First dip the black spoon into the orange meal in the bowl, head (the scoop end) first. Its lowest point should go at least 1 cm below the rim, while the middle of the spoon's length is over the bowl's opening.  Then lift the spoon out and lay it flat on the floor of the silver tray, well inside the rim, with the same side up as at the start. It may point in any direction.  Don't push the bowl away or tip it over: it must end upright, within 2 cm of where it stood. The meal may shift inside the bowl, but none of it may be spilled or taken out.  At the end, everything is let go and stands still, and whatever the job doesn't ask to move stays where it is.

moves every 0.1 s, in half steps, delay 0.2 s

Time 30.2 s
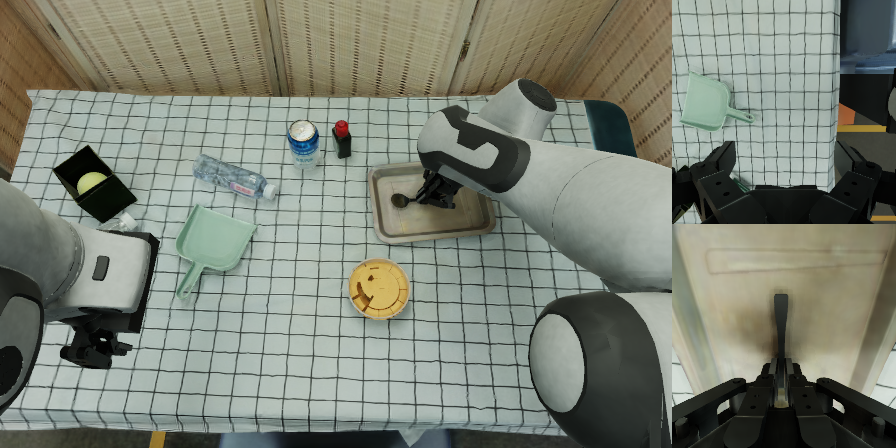C567 R546711353466594498508500400005e564585256 L437638280501600501492501400085e427555160

hold
hold
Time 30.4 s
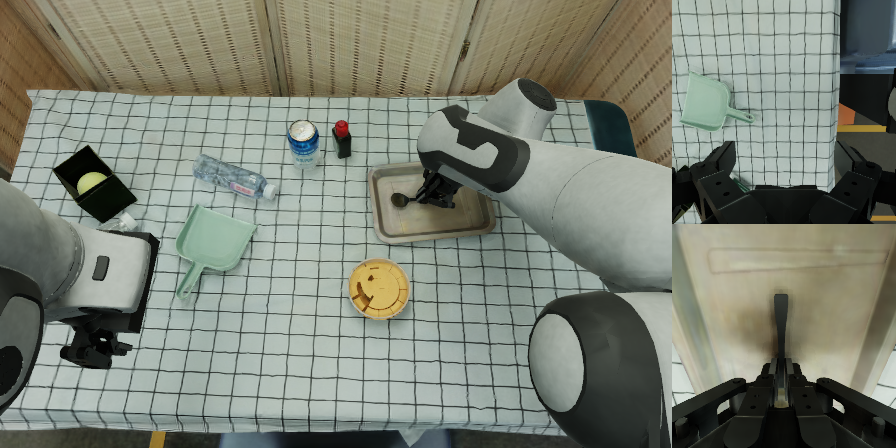C567 R546711353466594498508501400005e564585256 L437638280501600501492501400085e427555160

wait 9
R501498496500500500540
R501498496500500500540
R501496496498500500540
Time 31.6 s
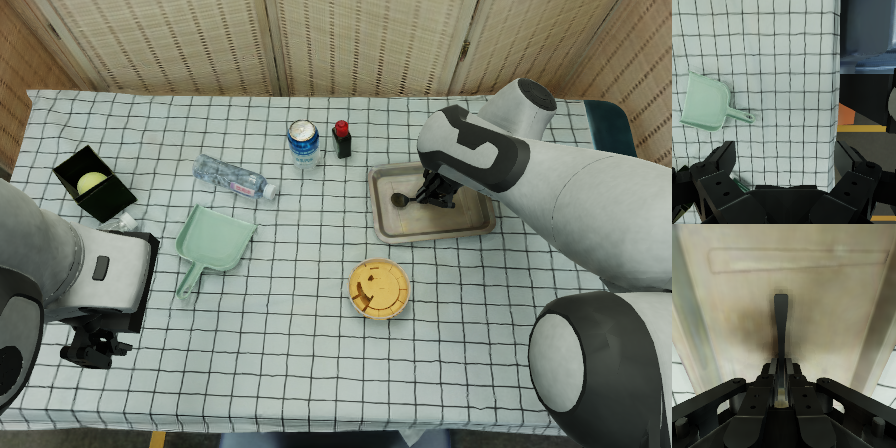C567 R546710353466594498508501400008e564585256 L437638280501600501492501400085e427555160

R501492496498500500535
R500476498500500500526
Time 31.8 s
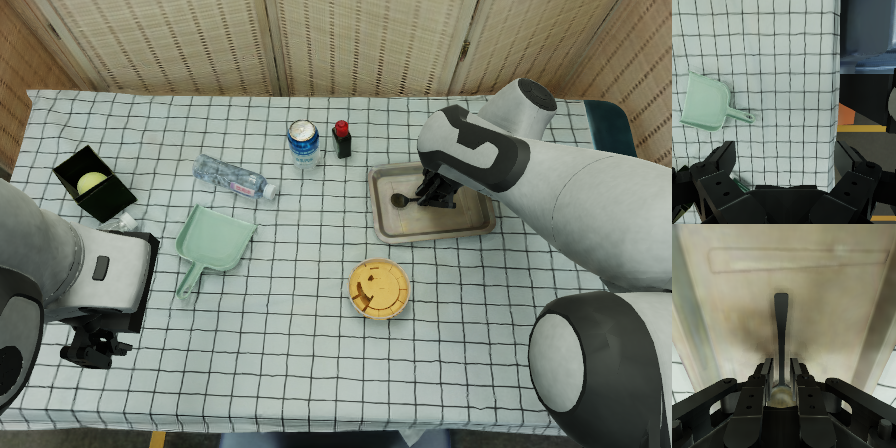C567 R546711353466594498508501400025e564586256 L437638280501600501492501400085e427555160

R502458500500500500518
R502420500500500500510
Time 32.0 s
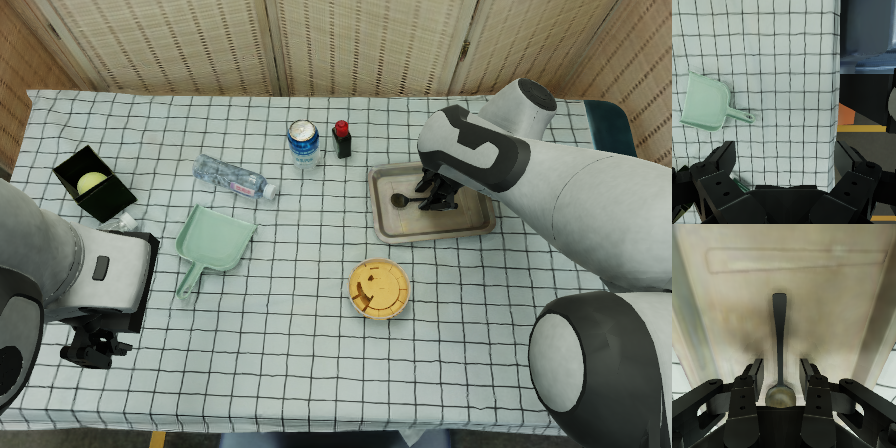C567 R546710353466594497508500400041e564585255 L437638280501600501492501400085e427555160

R502386498
R502366498
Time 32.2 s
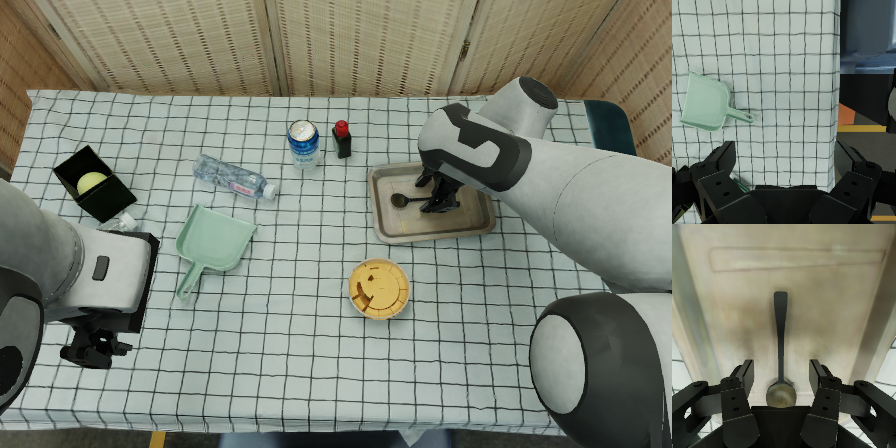C567 R546706353466594497509500400051e564583254 L437638280501600501492501400085e427555160

R503362496
R501386492
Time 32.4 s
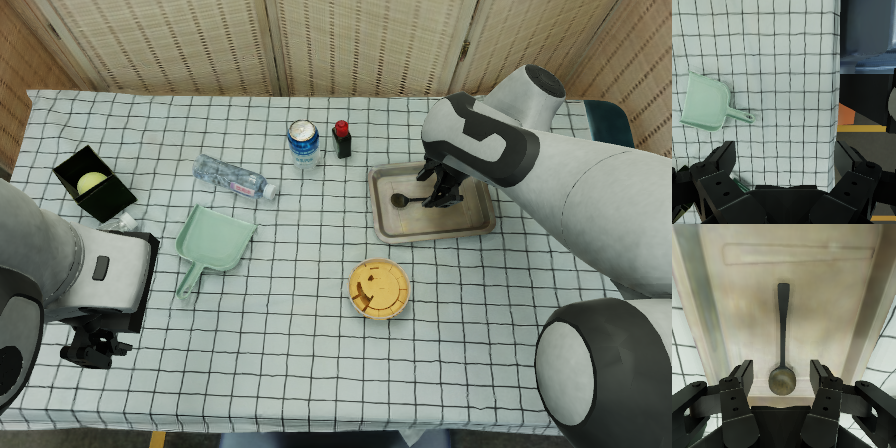C567 R546699354465594497510501401051e563580252 L437638280501600501492501400085e427555160

R504414491498506498500
R504454491496506497500
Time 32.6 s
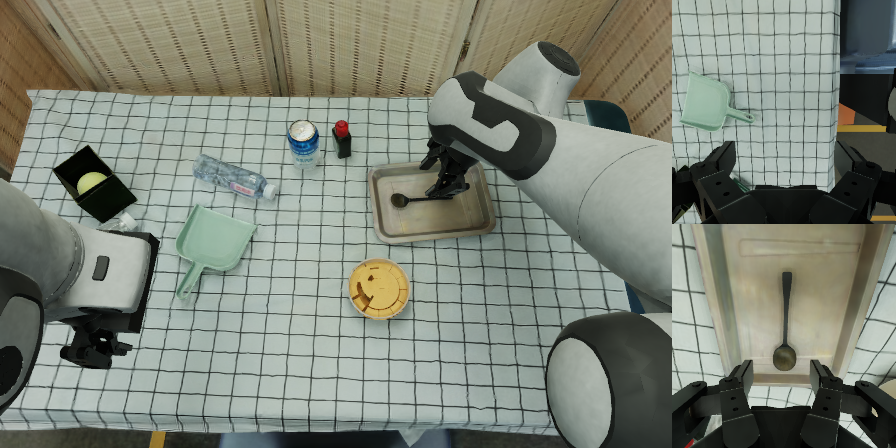C567 R546689354465594498510502401051e563576249 L437638280501600501492501400085e427555160

R504482489496506497500
R504498489496504497500
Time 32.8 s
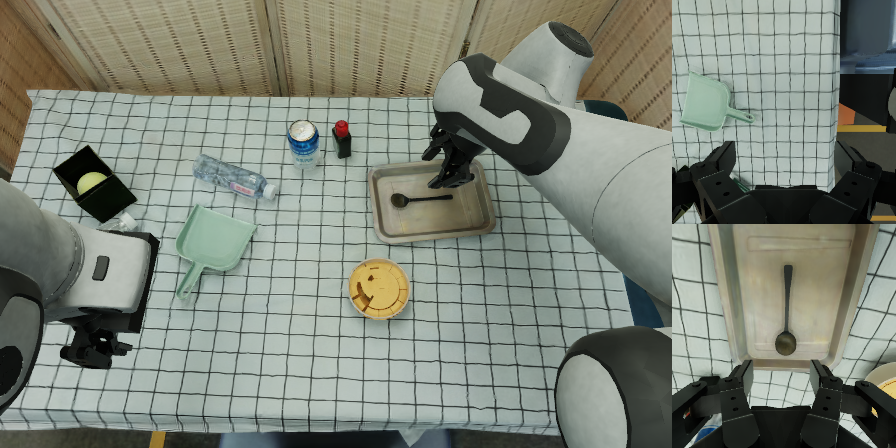C567 R546683354465594498510502401051e562574247 L437638280501600501492501400085e427555160

R504502491496504497500
R506500491
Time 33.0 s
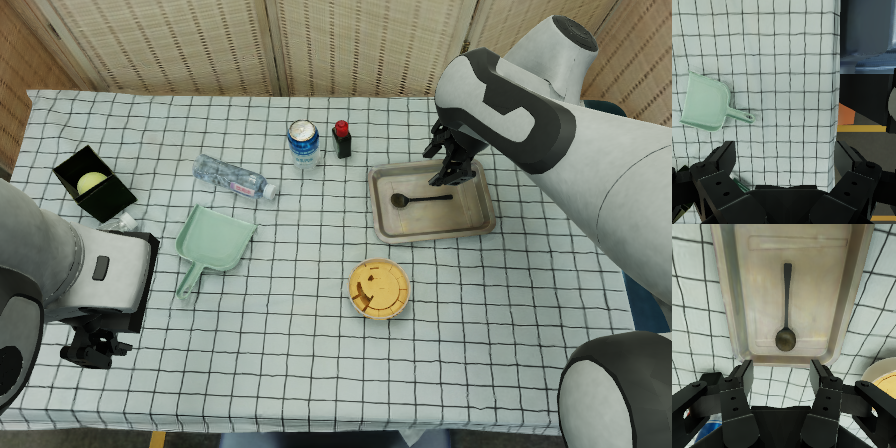C567 R546683354465594498510502400051e562573246 L437638280501600501492501400085e427555160

R505500493
R505500493
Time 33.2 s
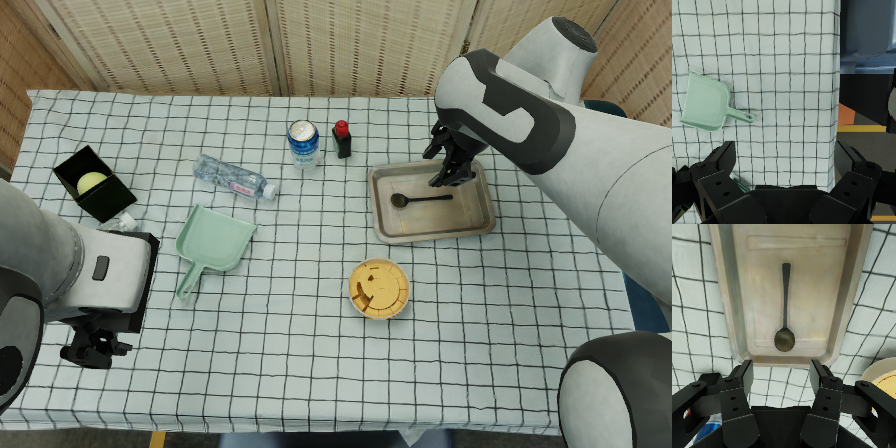C567 R546683354465594498509501400051e562573246 L437638280501600501492501400085e427555160

R505498495
R505498495
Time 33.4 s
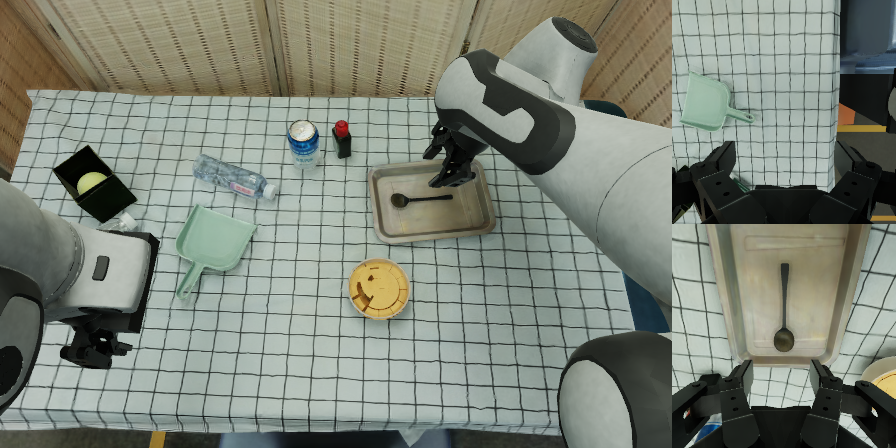C567 R546683353465594498508501400051e562573246 L437638280501600501492501400085e427555160

R505496497
R503496496
